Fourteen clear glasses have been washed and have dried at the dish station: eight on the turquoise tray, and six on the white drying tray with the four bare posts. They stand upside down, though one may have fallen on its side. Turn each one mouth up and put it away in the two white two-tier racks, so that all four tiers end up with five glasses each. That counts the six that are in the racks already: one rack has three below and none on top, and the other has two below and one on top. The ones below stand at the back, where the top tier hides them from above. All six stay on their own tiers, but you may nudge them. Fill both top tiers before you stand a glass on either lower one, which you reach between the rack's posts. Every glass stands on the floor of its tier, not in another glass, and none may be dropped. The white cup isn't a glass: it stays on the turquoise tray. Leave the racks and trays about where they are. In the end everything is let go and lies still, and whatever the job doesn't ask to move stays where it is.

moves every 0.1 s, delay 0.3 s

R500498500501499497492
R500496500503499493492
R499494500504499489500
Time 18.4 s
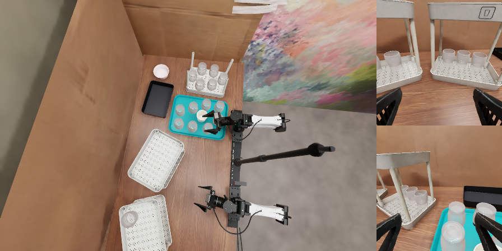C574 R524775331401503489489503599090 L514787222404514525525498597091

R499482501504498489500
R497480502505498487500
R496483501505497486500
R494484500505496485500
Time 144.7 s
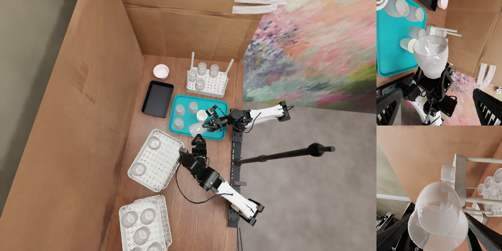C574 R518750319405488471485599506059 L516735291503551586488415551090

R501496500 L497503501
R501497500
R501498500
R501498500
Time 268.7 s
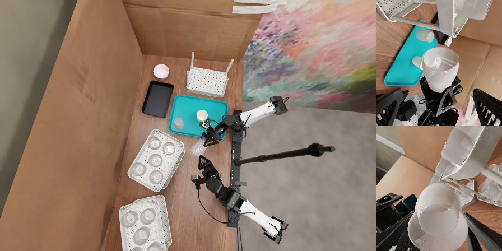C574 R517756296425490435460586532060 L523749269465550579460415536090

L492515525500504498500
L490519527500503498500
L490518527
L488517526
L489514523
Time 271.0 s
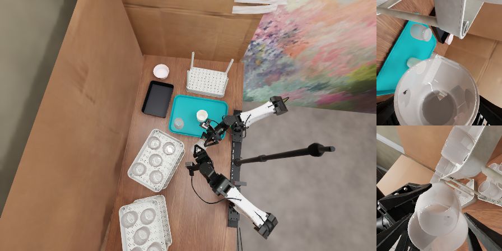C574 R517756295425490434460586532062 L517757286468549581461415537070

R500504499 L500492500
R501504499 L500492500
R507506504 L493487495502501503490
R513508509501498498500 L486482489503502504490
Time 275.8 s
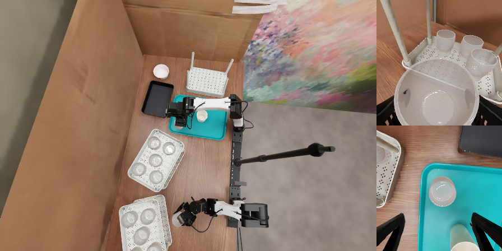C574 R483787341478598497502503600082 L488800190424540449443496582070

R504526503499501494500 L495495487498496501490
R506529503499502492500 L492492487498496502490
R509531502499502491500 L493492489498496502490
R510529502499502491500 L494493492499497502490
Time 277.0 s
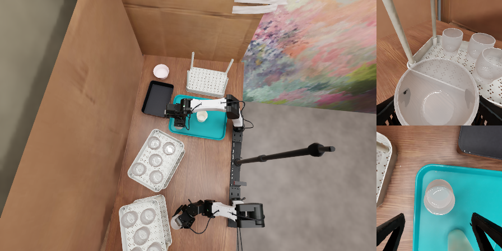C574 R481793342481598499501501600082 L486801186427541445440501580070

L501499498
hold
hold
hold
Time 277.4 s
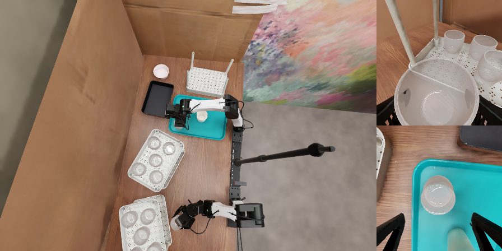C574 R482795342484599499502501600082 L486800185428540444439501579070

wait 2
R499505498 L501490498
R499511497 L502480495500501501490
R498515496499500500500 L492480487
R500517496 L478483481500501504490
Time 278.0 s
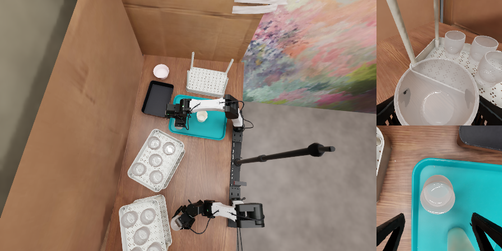C574 R482796342484599499502501600082 L487800185428540443439502579070

R499516494 L468499481500503502490
R499515493 L465516484501504498490
R499515493 L466525488501505497490
R499515494 L465525489501505498490
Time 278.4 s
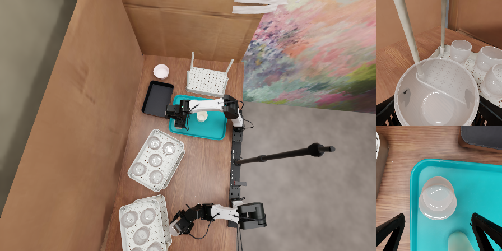C574 R482799342484599499503502600082 L483795178429538440436501576070

R500511495 L475516495501505499490
R500511495 L475515494501505499490
R499512495 L471516491501504500490
R499510495 L476513493502504500490
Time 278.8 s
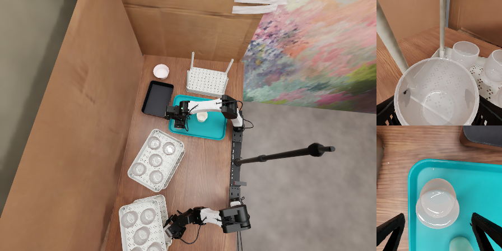C574 R481803342484599499504502600082 L473802172430539440436502576070

R500512495 L477515493502504499490
R499512495 L474514491502504500490
R499513496 L473513490501504500490
R499514498 L479512492501504499490
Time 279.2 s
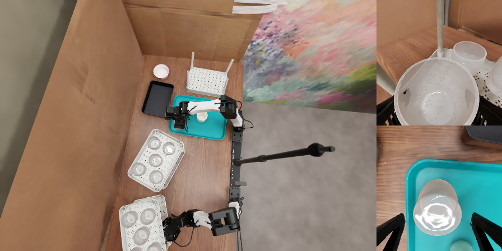C574 R481806342484599499504502600082 L465807167430539440436502577070

R499509499 L488507499501504499490
R499504499 L493503503501504500490
R499501498500499501485 L496503506502504500490
R499501498500499501485 L497503505502504500490
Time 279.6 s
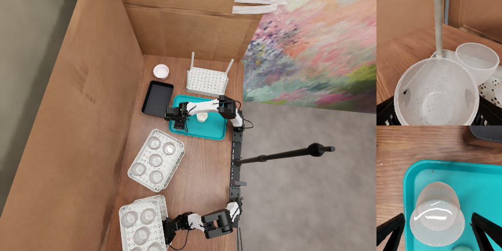C574 R480809342484599499504502600082 L458811163430539440436502577070

R499501497500499501493 L497503505502503500490
R500501497 L497503505502503500490
R500501498 L498502505
R500501498 L498502504
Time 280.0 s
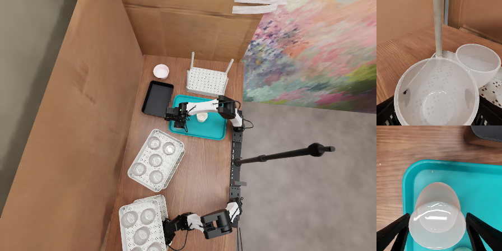C574 R480809342484599499504502600067 L458811162430539440436502577070

R500500497500499500474 L502513503501501498490
R499499498500499500474 L505525503501501497490
R499499498500499500483 L505527502
R499499499500499501483 L505525502500500498490
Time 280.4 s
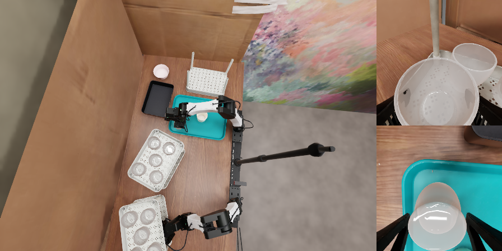C574 R480810342484599498504502600063 L457811163429540442438502578070

R499499500500499501483 L503513501
L503506501500500499490
L503506501500500498514
L503507501500500498510
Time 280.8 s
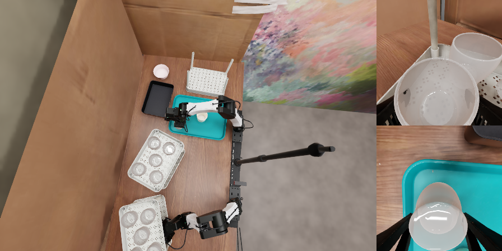C574 R480810342484599498504502600059 L457816163428539443438501579070

L504506501500500498507
L505508501
L505509502
L505509502
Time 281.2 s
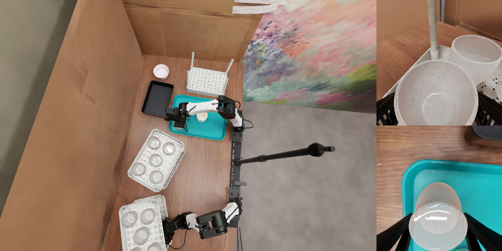C574 R480810342484599498503502600059 L456816163427538443438500579081

R498484500500500502490 L511503508501499498500
R495470500500500503490 L516497514
R493464500501500504490 L518495514501498499500
R489450498499500508490 L521484518
R487440496497499511490 L524478518
R489443495496499511490 L523481515
R492452491494499515490 L521484523505501500511
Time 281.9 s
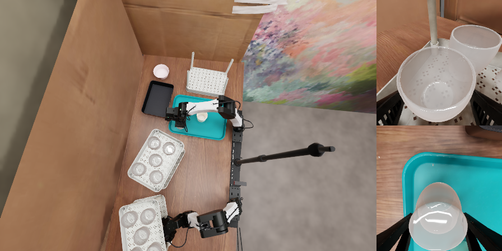C574 R482808342488599498503502600059 L459817166428541443439502579080

R498464489493498517490 L521488532510505498511
R505473488492498515490 L519487536512507499506
R512477486491498513490 L517485540515508501500
R510476485490498515490 L518488544518510500500
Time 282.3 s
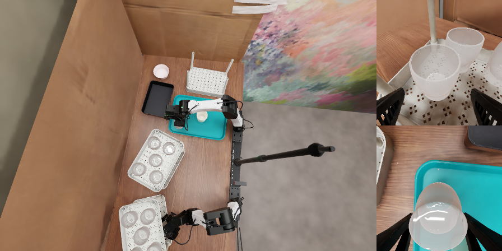C574 R480799340480598494501506600059 L466813171429543445439502579087

R508474487492499514490 L516491539517508500500
R509471486491499515490 L515489540518508500500
R509471484490500516490 L517491543519508498500
R510474485490500513490 L516491539517508499500
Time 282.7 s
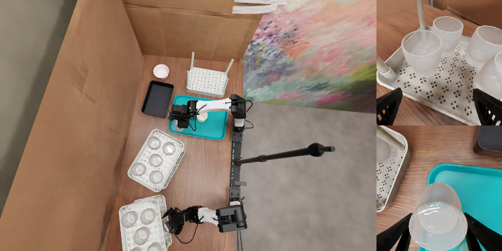C574 R484796336468594486497513599059 L471810182427553457446493584090

R511473484490500513490 L513484539517507501500
R510473482490499515490 L514482541518507500500
R511474482490499514490 L511479540517507500500
R512473480490498514490 L509472540518507502500
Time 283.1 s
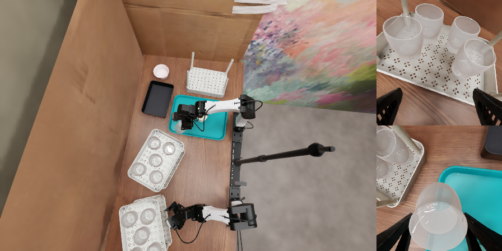C574 R488792332456588479493520598059 L475806192426561471452481586090

R512474478490498515490 L508468540518507502500
R513475477490497514490 L507465540518507503500
R514475477490496514490 L508464541518507502500
R514476478490496514490 L512466541519507500500
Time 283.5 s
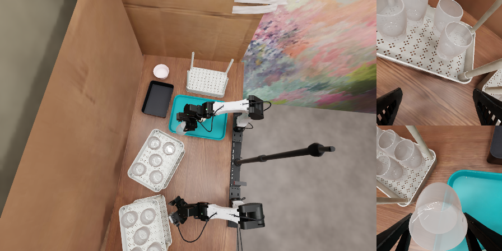C574 R492788329445579473489525596059 L481803203428568487456471585090

R515476479490497514490 L514466541518508499500
R515476479490496513490 L515464540518507499500
R515476479490496513490 L516463540518508499500
R515477479490496513490 L517462540518507499500
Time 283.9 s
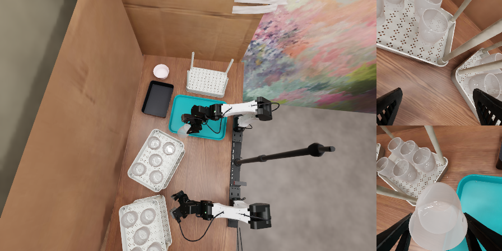C574 R496785324435568467482529594059 L485795214430572503461459582090

R511480483492497509490 L512470530514505500500
R510481484492497509490 L513470529514505500500
R510480484492496511490 L517470530514506498500
R514479482491496513490 L521464534516508497500
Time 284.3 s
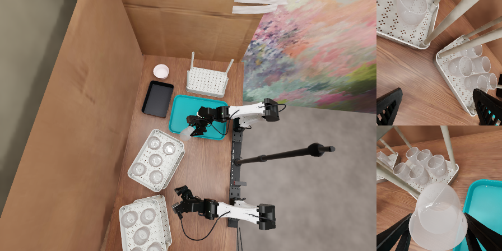C574 R501782319428557461476532591059 L490786224434573519465448578090

R511480485493496510490 L515467528513506499500
R511480485492496509490 L516467528514506499500
R510479484492496510490 L521467529514507497500
R513478482491495512490 L524463532515508496500
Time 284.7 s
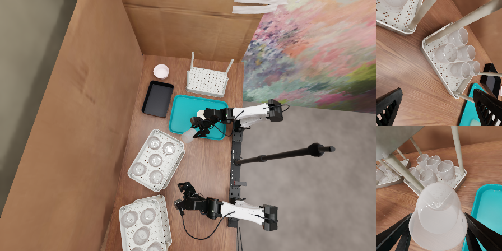C574 R505779316424547456470534589059 L494779231439573531466441573090

R510480485493496509490 L518467526513506498500
R510481486493496509490 L520467525513506498500
R510480486492496510490 L524467526513507495500
R512477484491496512490 L528462530515509495500
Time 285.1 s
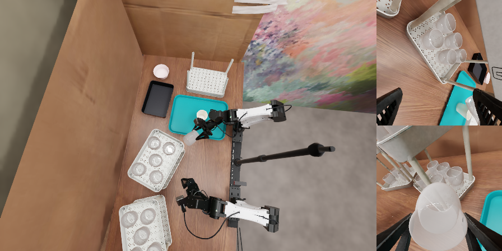C574 R508776312421537451463535586059 L499771238445572543468434568090

R510480487493497508490 L521467524513507498500
R509479488493497508490 L523468524513507496500
R507477489492498511490 L527468525513508493500
R507475489492499512490 L528464528514509492500
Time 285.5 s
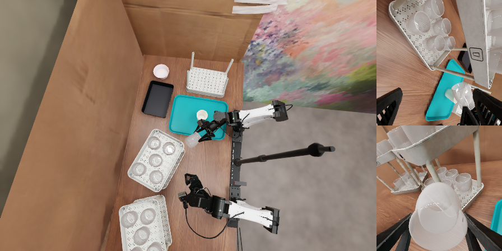C574 R512773309420526447456535583059 L505763245452569554469429563090

R508471485491498513490 L530463531516511489500
R508467482490498515490 L533464533518512486500
R507461479489497516490 L532467536518513485500
R505460479489498515490 L531469537518513484500
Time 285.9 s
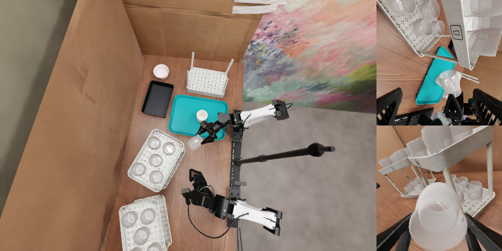C574 R515769304420513441448534578059 L511754251460565565468424557090

R502468485490500510490 L522481529513510488500
R499479492492502505490 L514492520508506491500
R497485497494503502490 L508498513504503494500
R497485498494503503490 L505500510503502496500
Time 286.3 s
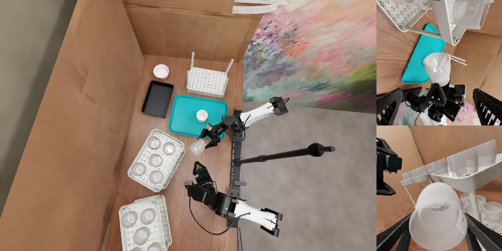C574 R518758296424492435436529571059 L518745261476558578465420549090

R498483497494502503490 L504501509502501497500
R498483497494502503490 L504502508501501497500
R498484497495501503490 L504505508500501497500
R498484498495502503490 L502506506500501497500
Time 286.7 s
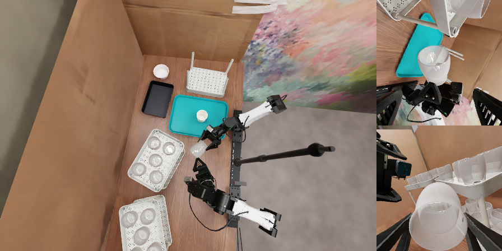C574 R519755293425486435435530570059 L519744264481555581463419546090

R498486500496502502490 L502506504
R498487501496502502490 L503505502
R498486502496502502490 L504505502
R498487501496501501490 L504505502
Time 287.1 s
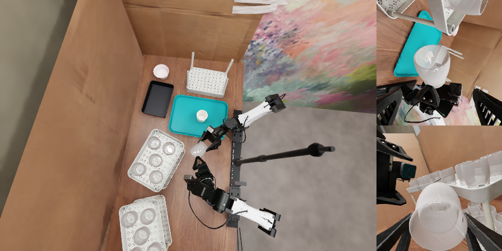C574 R519754292425484435434530569059 L518744266482555582463419546090

R499488501497501501490 L504505502
R499488501497501501490 L504505501
R499488501498501502490 L503504500
R499488500 L502503500
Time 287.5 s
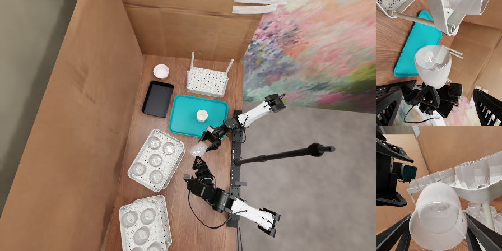C574 R519754292425483436434530569059 L518744267482555582463419546090

R500489500
R500490500
R500493500
R501496500
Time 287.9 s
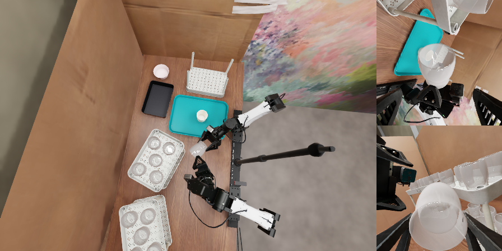C574 R518753292424482437435531569059 L519745267483555582462420546090

R501498500
hold
hold
hold
